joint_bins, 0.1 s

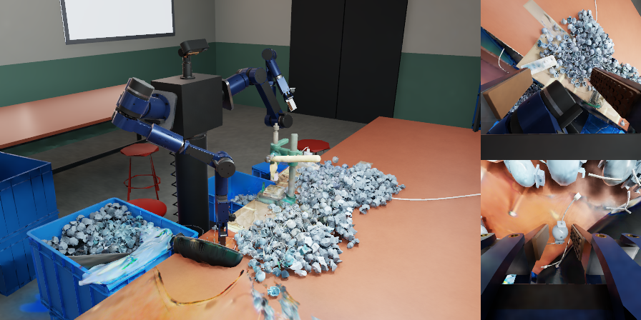R joints -19 33 -93 91 62 3, 397 -359 22, -1 -1 -100, 70 -71 0, 32. L joints -104 -81 -149 124 -155 159, 231 526 335, 52 1 -86, 54 -78 32, 75. Camera 1238 -1480 860, -53 78 -34, 83 56 0

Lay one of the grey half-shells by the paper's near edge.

135 122 122 132 133 127 113 138 126 128 118 138 119 255
